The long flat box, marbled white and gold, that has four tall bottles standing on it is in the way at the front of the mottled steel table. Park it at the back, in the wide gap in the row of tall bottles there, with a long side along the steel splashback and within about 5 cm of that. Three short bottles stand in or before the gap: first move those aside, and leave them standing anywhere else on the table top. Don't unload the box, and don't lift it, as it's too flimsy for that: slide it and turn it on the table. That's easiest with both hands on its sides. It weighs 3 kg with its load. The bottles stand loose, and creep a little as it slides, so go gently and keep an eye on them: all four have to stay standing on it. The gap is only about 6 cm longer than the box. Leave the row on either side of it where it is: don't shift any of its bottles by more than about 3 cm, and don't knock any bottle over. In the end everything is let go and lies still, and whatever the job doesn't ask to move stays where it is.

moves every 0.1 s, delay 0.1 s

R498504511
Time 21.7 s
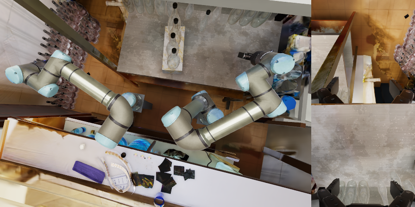C584 R615720328506589545402497520087 L342715325510587548402500521088

R497507522
R493514542501499500500
R492518554502499499500
R489523567503498499495
R489524570502499499495
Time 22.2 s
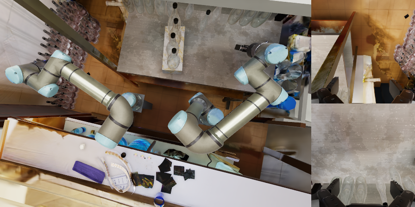C584 R613725344507588547402497519087 L342715325510587548402500521088

R488525572502499499494
R488524573502499499500
R488524573503498499500
R488524573503498499500
R488524573502499499495
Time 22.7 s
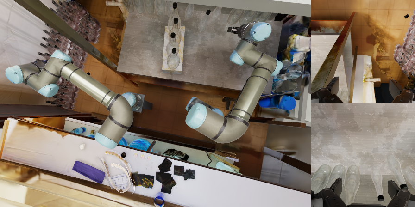C584 R608737378507586551401498516081 L342715325510587548402500521088

R489524574502499499495
R489523573502499499494
R489524573503498499500
R488524573
R488525573502499499500
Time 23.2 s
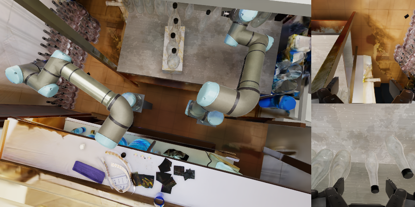C584 R602747411507584554401499514074 L342715325510587548402500521088

R489521566502499499500
R491519558
R494513540502499500500
R496510528
R498505512
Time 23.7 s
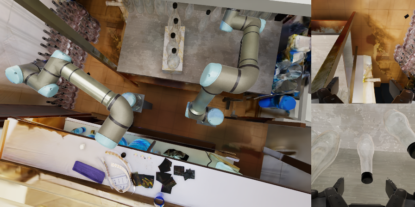C584 R598756437507582557401500513074 L342715325510587548402500521088

R499502506
hold
hold
R501509506500500500491
R502518512500500500491
R504527520500500500486
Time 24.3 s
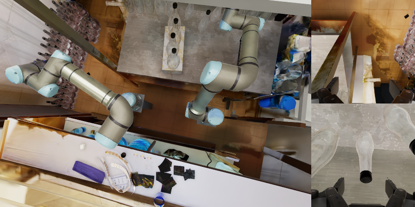C584 R598758440507582557401499513069 L342715325510587548402500521088

R504530522500500500494
R504526519500500500491
R502520515
R501510508500500500460
R500506505500500500460
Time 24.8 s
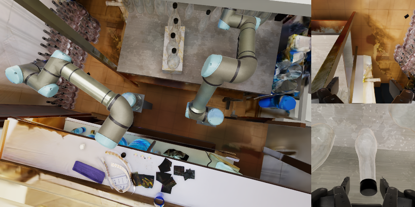C584 R600770448507582557401499513054 L342715325510587548402500521088

R500501502500500499460
R500501502500500499464
R500496501500500500470
R501491501500500500470
R500485501500500500470
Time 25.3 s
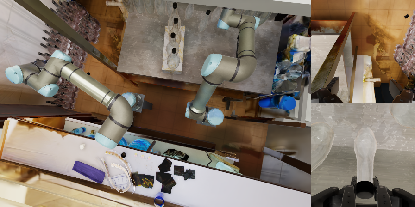C584 R600770449507582556401500513030 L342715325510587548402500521088

R501480501
R500484500
R500491500
R500495501
R500496501
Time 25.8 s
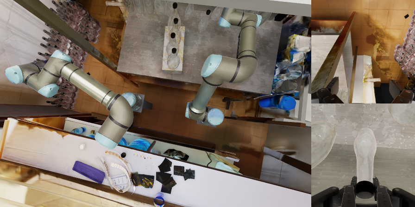C584 R600766449507583556401500513030 L342715325510587548402500521088

R500496501
R500497500
R500497500
R500497500
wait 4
R504500490
R509500480500502500490
R519500460500504500490
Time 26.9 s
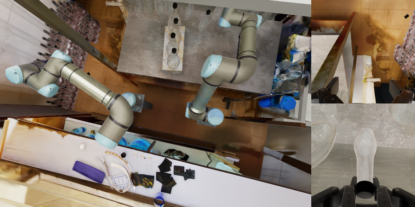C584 R600765447507582556401500513030 L342715325510587548402500521088

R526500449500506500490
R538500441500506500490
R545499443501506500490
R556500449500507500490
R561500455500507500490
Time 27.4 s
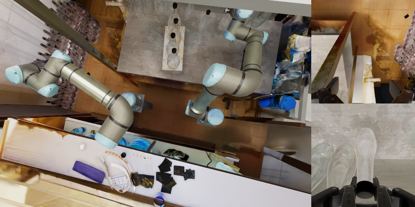C584 R616765424512582556402500521030 L342715325510587548402500521088

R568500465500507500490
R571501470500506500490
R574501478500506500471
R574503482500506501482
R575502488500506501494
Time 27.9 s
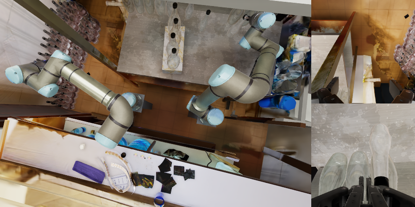C584 R647764409518582555405500531003 L342715325510587548402500521088

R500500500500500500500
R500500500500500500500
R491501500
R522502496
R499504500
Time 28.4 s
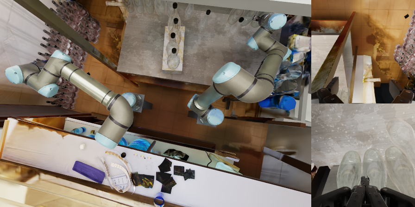C584 R658763407520581555406500534000 L342715325510587548402500521088

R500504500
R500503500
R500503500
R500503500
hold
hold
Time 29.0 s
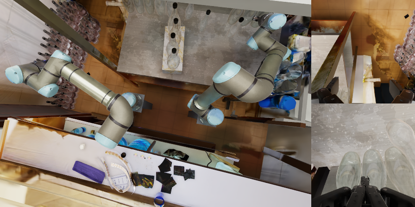C584 R658764407519582555406500534000 L342715325510587548402500521088

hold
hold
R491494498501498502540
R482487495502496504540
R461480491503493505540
